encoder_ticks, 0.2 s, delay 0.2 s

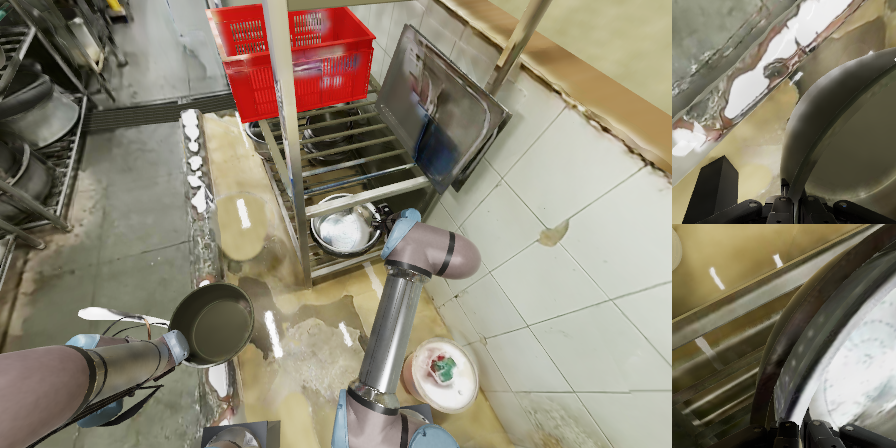R joints 66 -17 77 -165 -68 351, 798 -315 297, 39 24 -89, 13 94 31, 5. L joints 120 -66 141 -154 -110 152, 258 419 459, 1 -39 -92, 87 -46 20, 4. Camera 133 -9 1432, 53 -8 -85, -8 -100 4
2798,1849,2922,174,1278,6047,5,3412,1302,3652,291,797,3781,4

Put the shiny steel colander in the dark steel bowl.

2798,1857,2915,178,1277,6047,19,3412,1302,3652,291,797,3781,0
